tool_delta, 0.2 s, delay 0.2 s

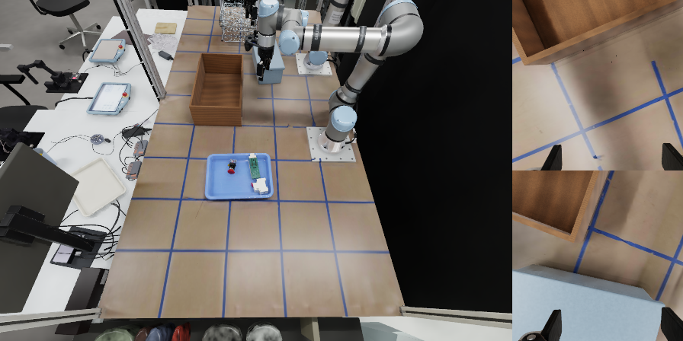R -10 698 1451, -4 100 -4, -37 2 93, 88. L 69 713 975, 1 100 3, 38 -4 92, 88. Camera 999, 4 86 50, 100 -4 0

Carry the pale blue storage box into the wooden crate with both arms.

R480515512503503482500 L505533513499503514500
